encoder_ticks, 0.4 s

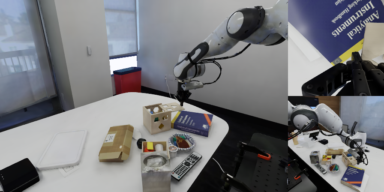R joints -42 60 11 -75 -14 138 1, 621 -416 136, 5 -3 -100, 49 87 0, 0. Camera 158 544 616, 59 -72 -37, -78 -63 -3
1570,2725,2171,1191,1889,3617,2062,0

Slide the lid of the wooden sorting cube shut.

1631,2730,2166,1193,1881,3623,2131,0
